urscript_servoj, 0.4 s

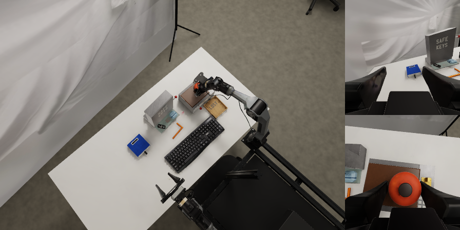R joints -5 115 -90 1 45 -1, 491 -257 144, 44 4 -90, 9 -100 0, 70. L joints 1 16 -9 6 4 10, 213 308 265, 99 4 -11, 1 -96 -28, 85. Camera 189 252 1434, 21 -19 -96, -68 -73 -1
servoj([-0.0906, 1.9996, -1.5788, 0.0179, 0.7940, -0.0181]) # right
rq_move(76) # right
servoj([0.0157, 0.2730, -0.1640, 0.1102, 0.0739, 0.1691]) # left
rq_move(39) # left

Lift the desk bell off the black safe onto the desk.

servoj([-0.1942, 1.9237, -1.5296, 0.0007, 0.8071, -0.0005]) # right
rq_move(93) # right
servoj([-0.0935, 0.5217, -0.3168, 0.1752, -0.0510, 0.2488]) # left
rq_move(70) # left
